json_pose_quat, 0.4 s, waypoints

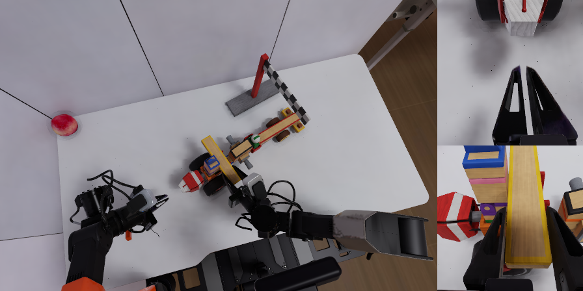R 282 29 148, 89 36 -26, 32 -93 -18, 34. L 260 227 116, 25 -73 -64, -94 -34 2, 6. Camera 177 86 823, 27 -7 -96, -26 -97 0
{"right": {"position": [0.282, 0.029, 0.148], "rotation": [0.172, -0.792, -0.077, -0.581], "gripper": 0.034}, "left": {"position": [0.260, 0.227, 0.116], "rotation": [0.252, 0.743, -0.517, 0.342], "gripper": 0.006}}

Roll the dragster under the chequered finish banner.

{"right": {"position": [0.268, 0.015, 0.165], "rotation": [0.167, -0.795, -0.082, -0.577], "gripper": 0.053}, "left": {"gripper": 0.005}}
